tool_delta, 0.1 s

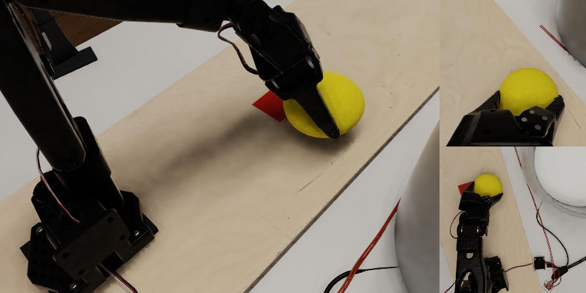R 69 270 301, 51 82 28, 17 23 -96, 66. Camera 312, -9 76 65, 99 11 0

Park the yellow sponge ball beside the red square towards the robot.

R464498477503497495485
